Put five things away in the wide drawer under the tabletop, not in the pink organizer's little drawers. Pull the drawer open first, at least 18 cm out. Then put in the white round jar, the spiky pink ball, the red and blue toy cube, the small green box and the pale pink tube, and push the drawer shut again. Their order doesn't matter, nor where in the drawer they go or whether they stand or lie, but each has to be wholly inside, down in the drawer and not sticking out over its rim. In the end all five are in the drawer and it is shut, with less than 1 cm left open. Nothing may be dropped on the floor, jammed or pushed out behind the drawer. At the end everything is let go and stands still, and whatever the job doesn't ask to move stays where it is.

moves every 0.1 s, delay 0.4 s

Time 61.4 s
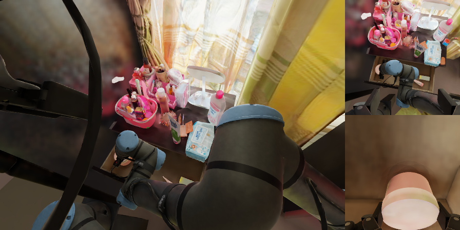C554 R414693327459590517463500407078 L455550289509591541598500480088

R500504500
R500503500
R500502500500500499514
R500502500500500499509
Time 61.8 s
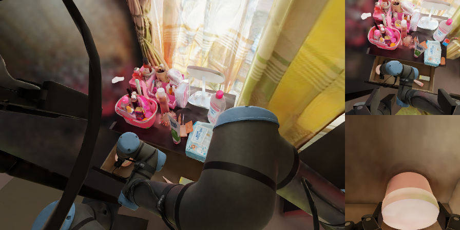C554 R414697327459590517463500407078 L455550289509591541598500480088

R500501500500500500509
R499500499499500500508
hold
hold
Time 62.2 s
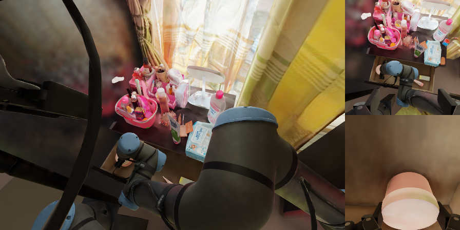C554 R414697327460590517463501407079 L455550289509591541598500480088

hold
hold
hold
hold
